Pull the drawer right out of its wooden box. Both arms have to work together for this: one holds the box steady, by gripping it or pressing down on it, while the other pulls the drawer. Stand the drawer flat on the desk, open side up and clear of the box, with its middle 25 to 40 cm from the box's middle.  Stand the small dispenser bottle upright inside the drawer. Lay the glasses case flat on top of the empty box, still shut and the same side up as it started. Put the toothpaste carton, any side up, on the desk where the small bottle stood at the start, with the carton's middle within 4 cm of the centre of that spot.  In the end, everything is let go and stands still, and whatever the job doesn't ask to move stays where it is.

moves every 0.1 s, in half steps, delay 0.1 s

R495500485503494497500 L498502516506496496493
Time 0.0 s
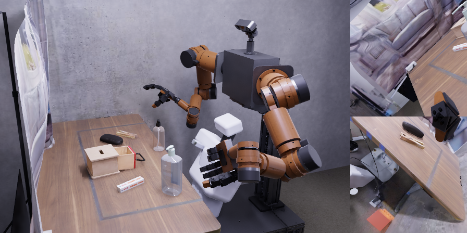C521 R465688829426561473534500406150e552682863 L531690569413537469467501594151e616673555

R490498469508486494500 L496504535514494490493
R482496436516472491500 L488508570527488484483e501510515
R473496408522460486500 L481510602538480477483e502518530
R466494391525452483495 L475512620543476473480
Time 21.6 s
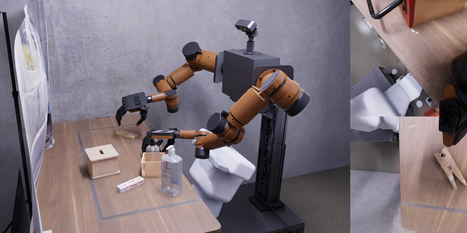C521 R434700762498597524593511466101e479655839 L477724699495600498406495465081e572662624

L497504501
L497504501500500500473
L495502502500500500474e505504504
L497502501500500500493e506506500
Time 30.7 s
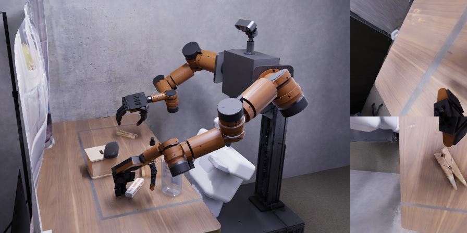C521 R434700762498597524593511466101e479655839 L463716583539587469408536486128e560634568

L499498510
hold
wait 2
L498488512
L494476523
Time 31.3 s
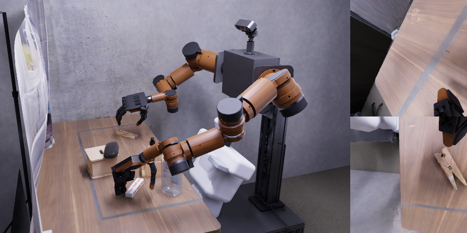C521 R434700762498597524593511466101e479655839 L463715585539587469408536486128e560634568

L490464535
L489454545
L470450543510504525463
L453448539520508547463
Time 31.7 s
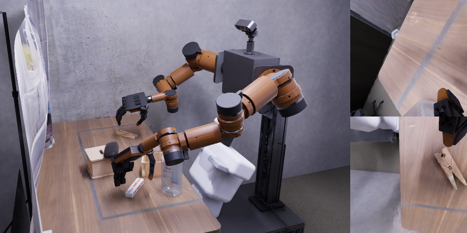C521 R434700762498597524593511466101e479655839 L460706593535589471406533488110e561632567

L471466524516508552478
L479472518509506558478
L494486511507500541500
L506498508505498523500e543572522
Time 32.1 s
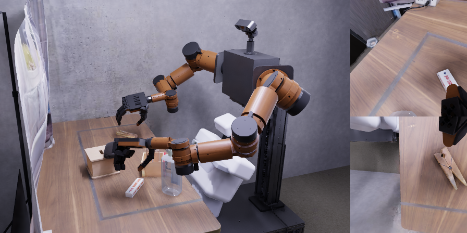C521 R434700762498597524593511466101e479655839 L452696599493597477400492495069e573649561

L504500506500500511500
L504504501
hold
hold
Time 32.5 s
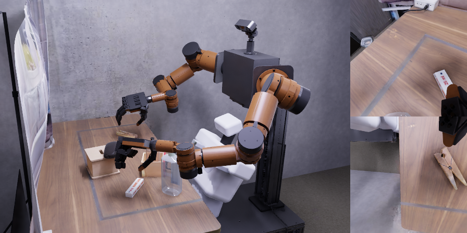C521 R434700762498597524593511466101e479655839 L453696599486597478401484495069e578658564

hold
L500516500
L501532498
L501570496
L501600496
L502594501504498499500
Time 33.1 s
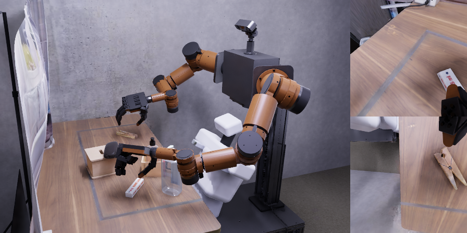C521 R434700762498597524593511466101e479655839 L452707598485596477401484495069e578662570

L501578503
L500554506
L497534503
L491520507500500500478
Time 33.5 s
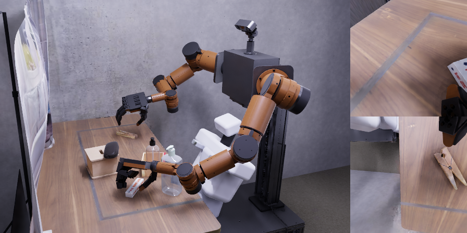C521 R434700762498597524593511466101e479655839 L453723598486597478401484494069e575666581

L487508514500500500478
L490506509
L497506503
L497504503500498500474
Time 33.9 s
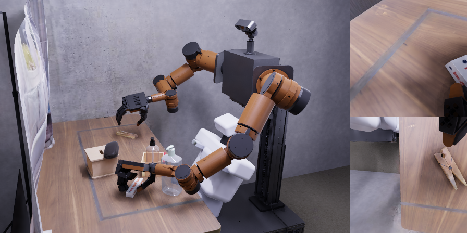C521 R434700762498597524593511466101e479655839 L451725600485597478401484494047e571664585

L494504506500498500474
L494504504500500500495e488496517
Le492498510
L500488500
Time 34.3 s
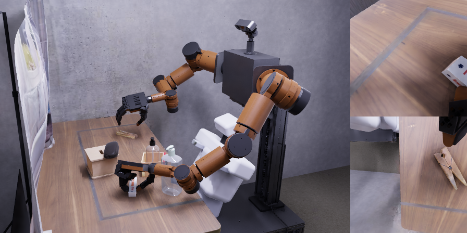C521 R434700762498597524593511466101e479655839 L450726601486596478402484494022e570664587

L502480501
L503466499
L501448498
L501460498
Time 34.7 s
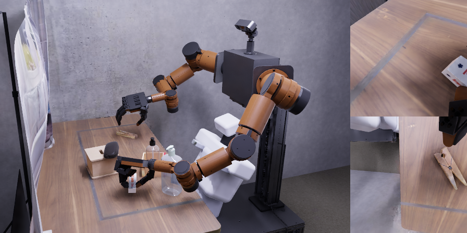C521 R434700762498597524593511466101e479655839 L450719601486597479401484493022e573665583

L501476498
L501490498
hold
hold
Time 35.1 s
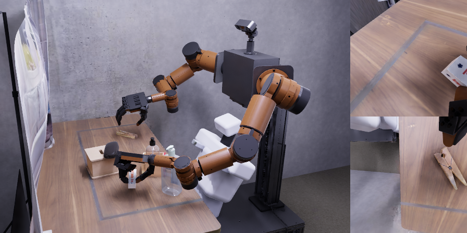C521 R434700762498597524593511466101e479655839 L450715601486597478402484494022e574665579

hold
L499484502503506499500
L499468504503510497500
L497432509502518494500
L498402516503528491500
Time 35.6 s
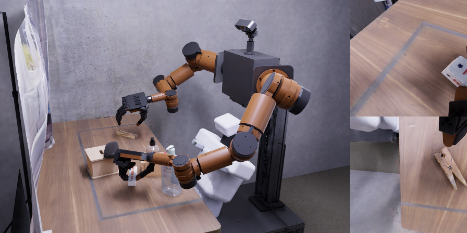C521 R434700762498597524593511466101e479655839 L450709602487597482401487500022e572660576

L499380521500532494500
L504372531498534495500
L513376547491534497500
L519380560485534499500
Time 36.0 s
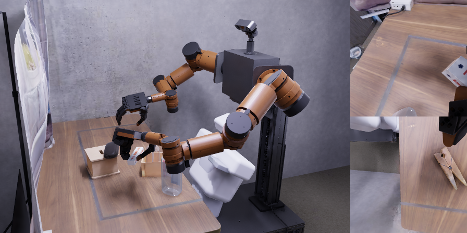C521 R434700762498597524593511466101e479655839 L452685610489598485403493525022e562642570

L532400577479532505500
L540412590473528512500e496468488
L555442598468524514500e502482488
L559458605464518519500
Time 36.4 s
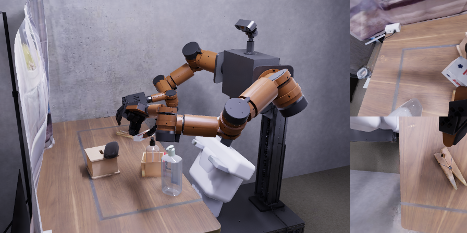C521 R434700762498597524593511466101e479655839 L461665628481594470412497547022e558631568

L558486612468512519500
L552506618474506519500
L543532619485498514500e484524545
L535546618494494511500e485548562
